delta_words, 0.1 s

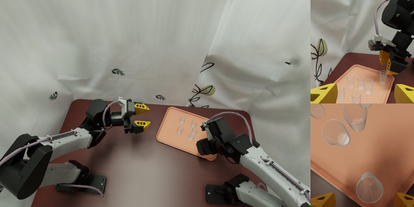R 241 780 306, -10 91 39, 96 -1 27, 55. L -21 639 362, 100 1 10, 10 -1 -100, 53. Camera 871, 1 83 55, 100 -2 0

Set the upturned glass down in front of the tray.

R right 1 down 3 away 1 tipaway 0 open 1 L right 0 close 1
